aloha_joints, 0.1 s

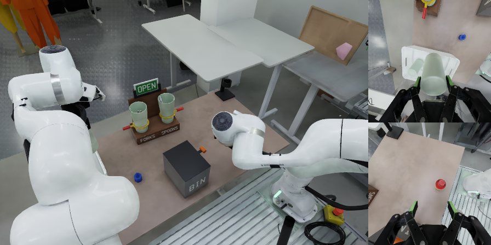R joints 4 -43 48 -150 4 108 110, 251 -205 153, 18 -44 -88, -93 -36 -1, 83. L joints -36 -4 26 -100 7 100 65, 558 356 314, 7 8 -99, -96 -28 -9, 70. Camera -182 337 982, 59 -38 -72, -54 -84 1
[-0.622, -0.065, 0.462, -1.741, 0.128, 1.746, 1.140, 0.83, 0.065, -0.755, 0.845, -2.614, 0.064, 1.881, 1.915, 1.00]

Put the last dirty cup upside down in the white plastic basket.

[-0.594, -0.017, 0.497, -1.738, 0.093, 1.775, 1.181, 0.35, 0.039, -0.740, 0.975, -2.621, 0.010, 1.884, 1.999, 1.00]
